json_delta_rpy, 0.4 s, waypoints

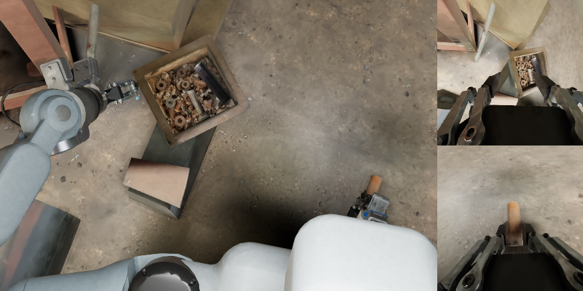R 332 -181 18, 68 -13 -72, -20 -98 0, 28. L 379 413 372, 48 -17 -86, 37 -85 37, 68. Camera -2 139 1686, 23 4 -97, 19 -98 0

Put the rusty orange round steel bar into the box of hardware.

{"right": {"position": {"x": -0.7, "y": -0.4, "z": 22.3}, "grip": 0.00}, "left": {"position": {"x": -0.1, "y": 0.0, "z": 0.0}, "rotation": {"roll": 0.0, "pitch": -0.1, "yaw": -0.1}, "grip": 0.68}}
